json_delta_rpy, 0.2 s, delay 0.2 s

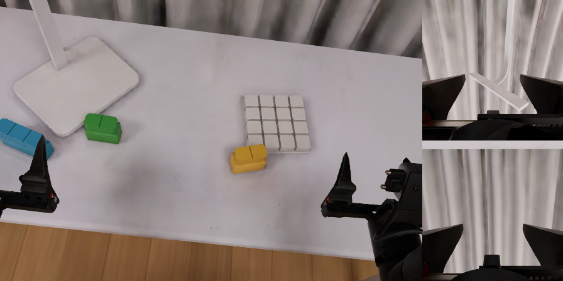R 258 -269 228, 99 -5 -15, 5 100 1, 84. L 253 225 261, 99 -10 -9, 10 99 -3, 84. Camera 13 9 739, 47 -7 -88, 1 -100 9

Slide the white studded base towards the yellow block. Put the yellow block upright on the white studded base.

{"right": {"position": {"x": 14.4, "y": 0.8, "z": -12.7}, "rotation": {"roll": -0.1, "pitch": 2.8, "yaw": 2.7}, "grip": 0.91}, "left": {"position": {"x": 10.9, "y": -25.3, "z": -6.7}, "rotation": {"roll": 0.3, "pitch": 2.2, "yaw": -4.2}, "grip": 0.93}}
